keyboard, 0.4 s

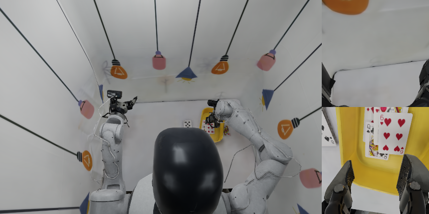R 297 1162 463, -15 99 6, 99 16 -7, 60. L -221 919 536, 12 26 96, 99 -2 -12, 120. Camera 1258, -2 89 45, 100 2 0

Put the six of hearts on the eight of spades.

R> d9 f1 j1 x1
